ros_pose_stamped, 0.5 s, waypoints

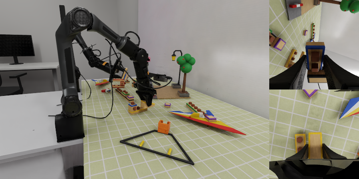R 326 -245 61, 22 6 -97, 21 -98 -1, 31. L 292 -4 148, 69 -66 -30, 37 -4 93, 31. Camera 32 -842 319, 35 89 -28, 93 -36 1
right_pose: {position: {x: 0.3257, y: -0.2448, z: 0.0614}, orientation: {x: -0.988, y: -0.104, z: -0.115, w: 0.016}}
right_gripper: {position: 0.0311}
left_pose: {position: {x: 0.2919, y: -0.0045, z: 0.1480}, orientation: {x: 0.701, y: 0.399, z: 0.166, w: 0.567}}
left_gripper: {position: 0.0309}

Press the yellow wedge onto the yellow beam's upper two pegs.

right_pose: {position: {x: 0.3145, y: -0.2176, z: 0.0598}, orientation: {x: -0.988, y: -0.103, z: -0.117, w: 0.016}}
right_gripper: {position: 0.0000}
left_pose: {position: {x: 0.2919, y: -0.0045, z: 0.1480}, orientation: {x: 0.701, y: 0.400, z: 0.166, w: 0.567}}
left_gripper: {position: 0.0000}
